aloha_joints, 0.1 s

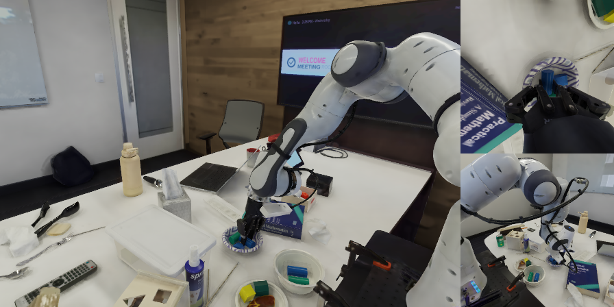R joints -36 60 20 -111 -13 164 -6, 553 -76 22, 4 27 -96, 12 96 27, 29. Camera 80 551 645, 63 -70 -34, -73 -68 3
[-0.636, 1.042, 0.357, -1.936, -0.226, 2.867, -0.103, 0.33]

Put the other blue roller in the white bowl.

[-0.680, 0.906, 0.392, -2.042, -0.220, 2.814, -0.114, 0.00]
